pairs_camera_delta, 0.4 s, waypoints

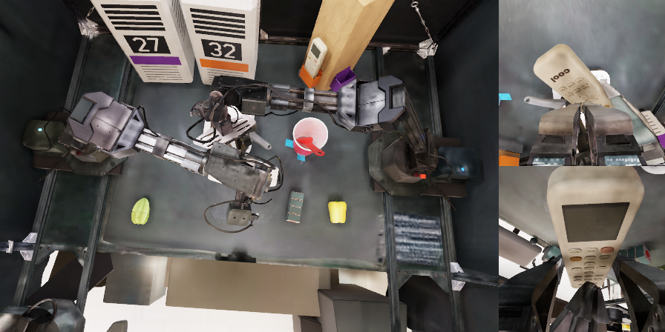R -46 -11 740, 6 65 76, 83 -46 32, 45. L -31 -6 713, -23 -14 96, -96 -11 -24, 0. Camera 873, 1 -26 -97

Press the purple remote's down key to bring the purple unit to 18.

R: position x=+0 y=+0 z=+0 grip=-45 | L: position x=-1 y=+1 z=+4 rotation rx=+0.0 ry=-0.3 rz=+0.1
